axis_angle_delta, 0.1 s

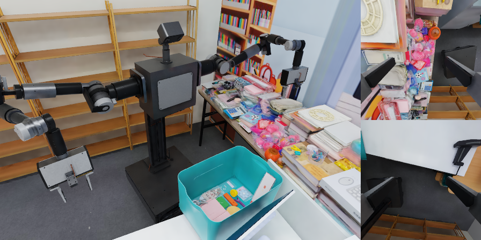R 436 -620 330, 17 0 -99, 0 -100 0, 82. L 474 619 379, 9 -2 -100, -21 -98 0, 82. Base. Camera 1064 -598 997, -68 47 -56, 57 82 0

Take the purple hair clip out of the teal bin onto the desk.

right position: 0.0 0.0 0.0
left position: 0.0 0.0 0.0; rotation: -0.34 0.75 -0.57 0.1; gripper: 8.2
base: 1.0 0.2 -0.2
